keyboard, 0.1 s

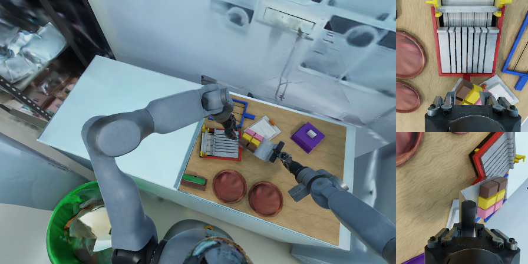R 347 917 320, -25 65 72, -60 -69 42, 24. L 169 884 391, 42 90 -4, 10 0 100, 45. Camera 1068, 0 91 42, 100 0 0

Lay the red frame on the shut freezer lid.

R> d11 f3 s9 e4 x24 L> d7 f9
